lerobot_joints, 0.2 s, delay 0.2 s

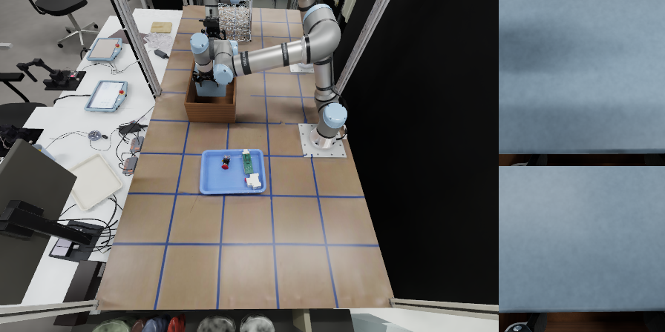R joints 88 -67 82 -105 -71 -92, 651 -172 205, -1 32 -95, 100 0 -1, 88. L joints -89 -113 -82 -75 72 91, 650 168 205, 0 -32 -95, -100 -1 0, 88. Camera 468 1133 999, -4 -50 -86, -100 0 4
{"right_j1.pos": 88.5, "right_j2.pos": -67.2, "right_j3.pos": 81.7, "right_j4.pos": -104.7, "right_j5.pos": -70.8, "right_j6.pos": -91.9, "right_grip.pos": 100, "left_j1.pos": -89.2, "left_j2.pos": -112.9, "left_j3.pos": -82.0, "left_j4.pos": -74.6, "left_j5.pos": 71.7, "left_j6.pos": 90.6, "left_grip.pos": 100}

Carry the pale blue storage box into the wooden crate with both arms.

{"right_j1.pos": 89.1, "right_j2.pos": -65.3, "right_j3.pos": 84.5, "right_j4.pos": -109.6, "right_j5.pos": -70.3, "right_j6.pos": -91.5, "right_grip.pos": 100, "left_j1.pos": -89.0, "left_j2.pos": -114.7, "left_j3.pos": -85.0, "left_j4.pos": -70.0, "left_j5.pos": 71.4, "left_j6.pos": 90.9, "left_grip.pos": 100}
